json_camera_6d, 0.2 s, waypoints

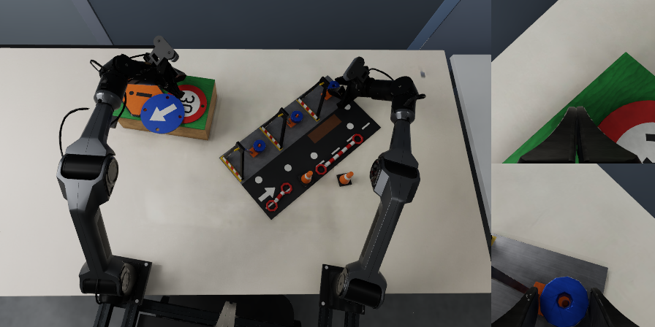R 287 -250 1058, -62 -21 76, 57 -78 25, 39. L -189 -256 958, 52 -18 84, 63 74 -23, 0. Camera 970, 1 -30 -95
{"right": {"position": [0.287, -0.250, 1.058], "rotation": [-0.539, -0.592, -0.599, 0.573, -0.779, 0.255], "gripper": 0.039}, "left": {"position": [-0.189, -0.256, 0.958], "rotation": [0.582, -0.645, -0.494, 0.629, 0.743, -0.230], "gripper": 0.000}}

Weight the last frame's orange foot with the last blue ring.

{"right": {"position": [0.290, -0.249, 1.062], "rotation": [-0.529, -0.599, -0.601, 0.587, -0.770, 0.251], "gripper": 0.000}, "left": {"position": [-0.189, -0.256, 0.958], "rotation": [0.582, -0.645, -0.495, 0.629, 0.743, -0.229], "gripper": 0.000}}
